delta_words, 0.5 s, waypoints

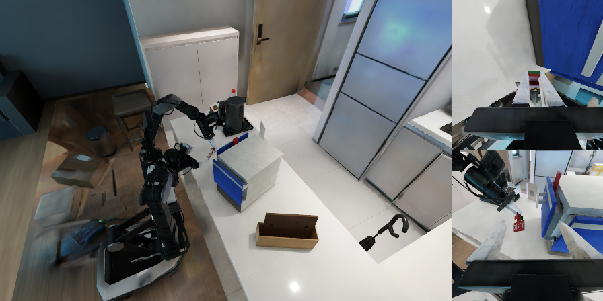R -142 795 776, 65 18 74, 75 0 -66, 101. L -71 897 937, 45 72 -53, 28 -67 -68, 22. Camera 1055, 0 70 71, 100 0 0

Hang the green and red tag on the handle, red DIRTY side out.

R right 0 tipaway 0 open 1 L right 24 up 51 away 4 tipaway 9 cw 21 tipright 26 close 22
